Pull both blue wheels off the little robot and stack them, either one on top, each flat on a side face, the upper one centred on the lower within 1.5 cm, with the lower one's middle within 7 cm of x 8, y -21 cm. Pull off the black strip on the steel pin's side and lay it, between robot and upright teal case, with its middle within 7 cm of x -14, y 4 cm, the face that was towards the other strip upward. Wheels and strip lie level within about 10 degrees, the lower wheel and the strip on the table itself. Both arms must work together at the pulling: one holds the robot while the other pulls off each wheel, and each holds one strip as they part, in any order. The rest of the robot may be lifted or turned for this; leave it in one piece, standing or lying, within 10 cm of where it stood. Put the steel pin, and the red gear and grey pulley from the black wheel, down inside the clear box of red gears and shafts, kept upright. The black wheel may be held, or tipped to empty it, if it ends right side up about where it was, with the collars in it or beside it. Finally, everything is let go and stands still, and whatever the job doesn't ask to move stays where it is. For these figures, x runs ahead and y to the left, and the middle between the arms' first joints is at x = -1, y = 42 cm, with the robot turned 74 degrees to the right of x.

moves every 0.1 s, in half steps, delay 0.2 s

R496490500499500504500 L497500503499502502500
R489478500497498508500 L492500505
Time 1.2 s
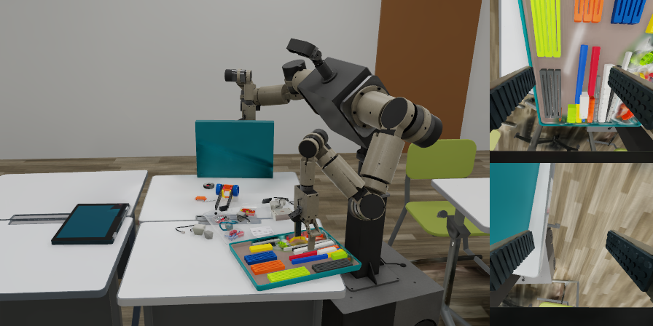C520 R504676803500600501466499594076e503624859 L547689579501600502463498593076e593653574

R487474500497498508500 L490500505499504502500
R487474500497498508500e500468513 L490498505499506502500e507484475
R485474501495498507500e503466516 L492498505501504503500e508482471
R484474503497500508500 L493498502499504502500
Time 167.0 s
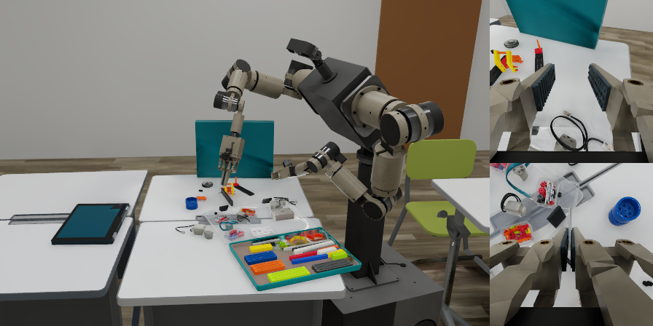C520 R479684690479589460411499545003e494585780 L533684711466546582592501538038e614678627

Re509478493
Re523454479
R497500503
R494500504
R494498498
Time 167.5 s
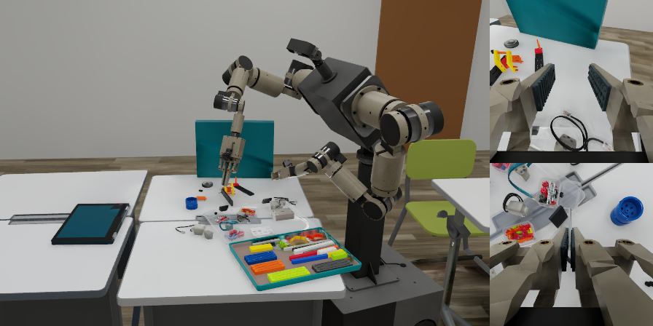C520 R480684690479589460411500545003e496581778 L533684711466546582592501538038e614678627

R496498499
hold
hold
hold
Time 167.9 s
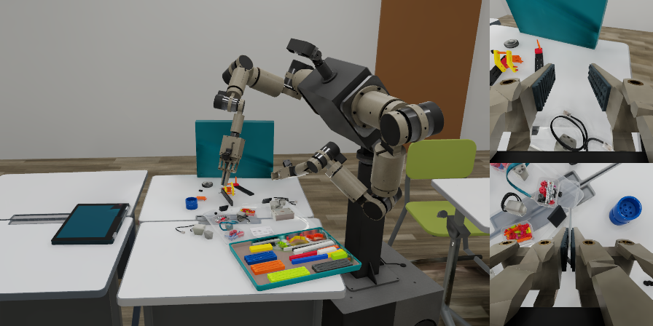C520 R479684690479589460411499545003e497580778 L533684711466546582592501538038e614678627

Re513478488
Re529460474
R497500503e525466477
R492500504
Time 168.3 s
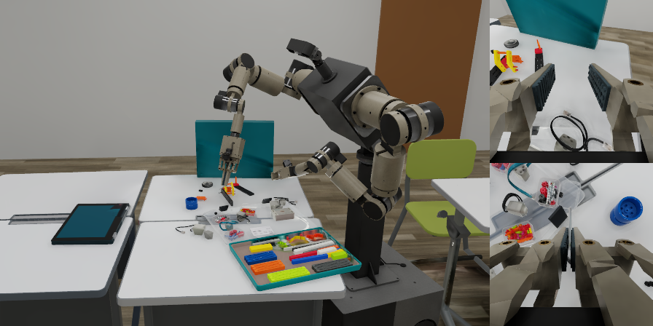C520 R480684690479589459411500545003e498578776 L533684711466546582592501538038e614678627

R487498501
R487498501
R491498501
R496500500
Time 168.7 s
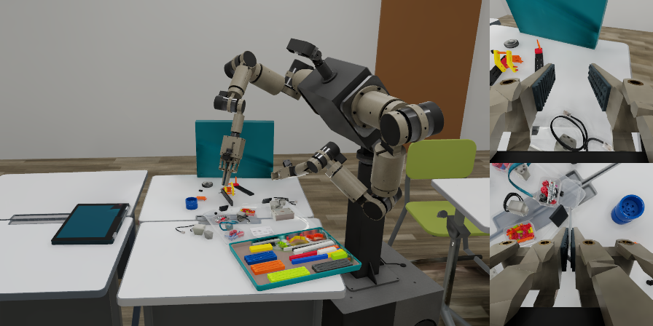C520 R480684690480589460411500546003e500575775 L533684711466546582592501538038e614678627

hold
hold
hold
hold
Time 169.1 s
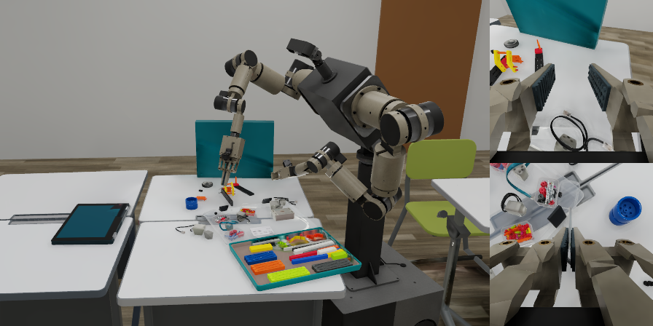C520 R479684690479589460411499545003e501574774 L533684711466546582592501538038e614678627

hold
R498504493499496502500
R499508485499494504500
R501510481498494506500
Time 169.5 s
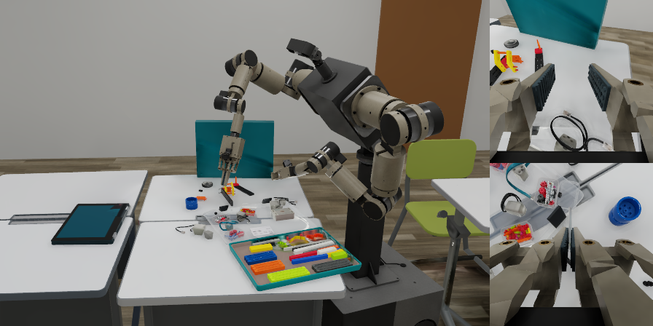C520 R479684690479589459411499545003e501574773 L533684711466546582592501538038e614678627

R501510481498494506500
R501510481498494506500
R501510481498494506500
R500510483498494506500
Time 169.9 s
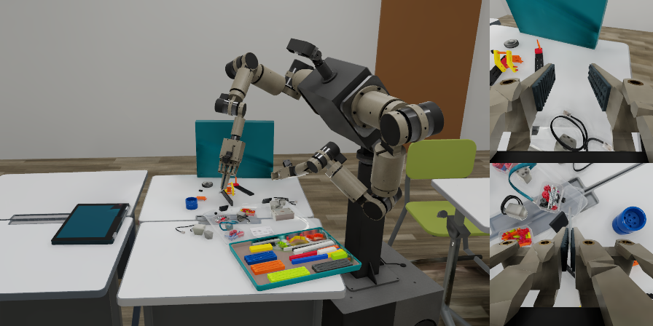C520 R479686686477587457409496541003e502577771 L533684711466546582592501538038e614678627

R501510481498492506500
R501510481498494506500
R501512481498494506500
R500512483498494506500
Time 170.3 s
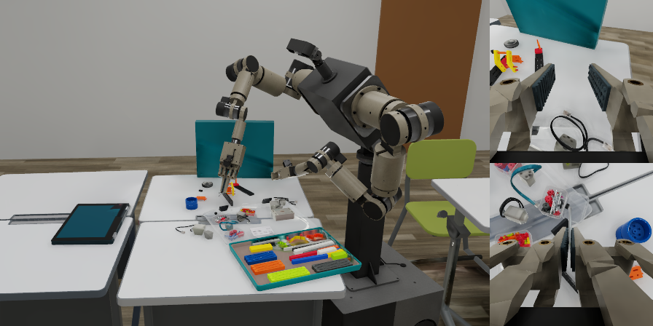C520 R479688682475586454407493536003e503580768 L533684711466546582592501538038e614678627

R500510483498494506500
R501510481498494506500
R501510481498494506500
R500510483499494504500
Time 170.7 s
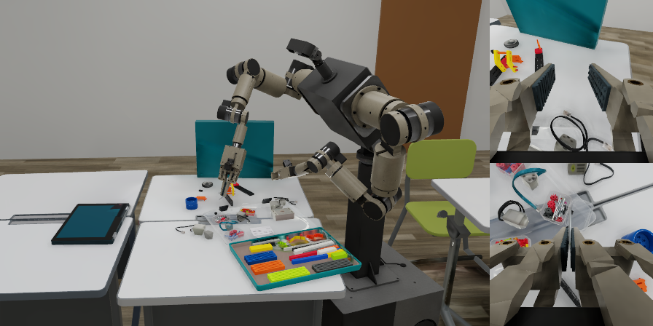C520 R479690678474584452406489532003e504583766 L533684711466546582592501538038e614678627

R501510481499494504500
R501510481498494506500
R502510484498494506500
R501512481498492506500
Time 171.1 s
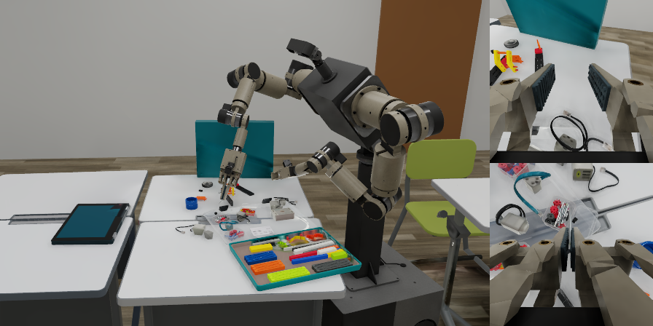C520 R479693674473582449405486528003e505586764 L533684711466546582592501538038e614678627

R501512481498492506500
R502510482498494506500
R501510481498494506500
R500510483498494506500
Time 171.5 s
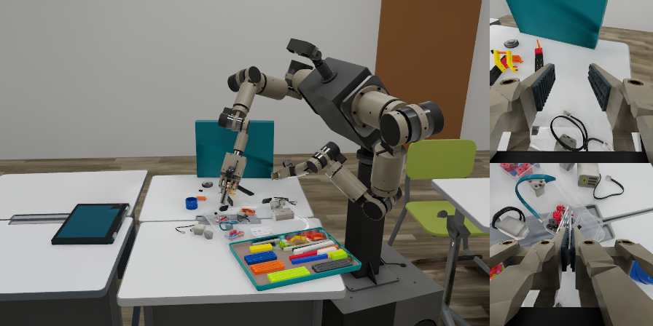C520 R479695670472580446404482523003e505590762 L533684711466546582592501538038e614678627

R499510485498496506500
R500510487499496504500
R500508487499496502500
R500508487499496504500
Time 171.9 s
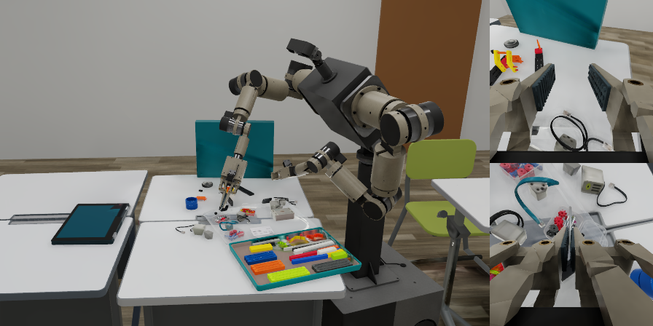C520 R479697666471578444404478519003e507594760 L533684711466546582592501538038e614678627

R500510487
R499510491499498502500
R499512491
R498514493
